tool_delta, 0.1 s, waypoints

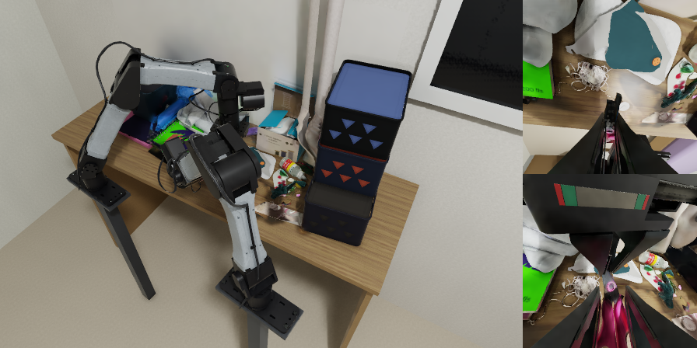R -100 778 790, 55 39 74, 84 -20 -51, 32. L -85 773 830, 2 99 -11, 97 -5 -25, 14. Camera 869, 0 73 69, 100 -1 0

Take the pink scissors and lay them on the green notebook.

R499501500500499501512 L500500500501500499486
